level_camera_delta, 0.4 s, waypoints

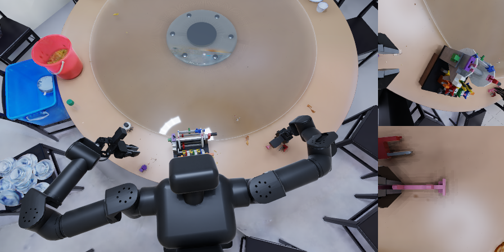R 558 1236 330, 1 100 -1, -56 1 83, 6. L -307 1039 219, 64 77 5, 46 -32 -83, 24. Camera 1258, -2 94 33, 100 2 0

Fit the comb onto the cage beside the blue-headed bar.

R387413561506458512494 L500500500500500500499
